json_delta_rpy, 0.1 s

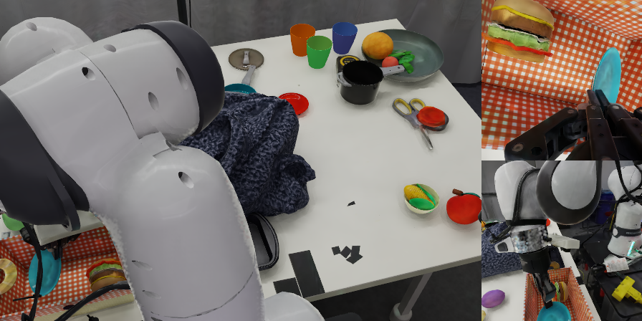R 419 256 108, -12 25 -96, -31 91 27, 5. Camera -175 33 965, 64 -17 -75, -25 -97 0

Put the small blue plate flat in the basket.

{"arm": {"position": {"x": 0.3, "y": -0.3, "z": -8.5}, "grip": 0.00}}
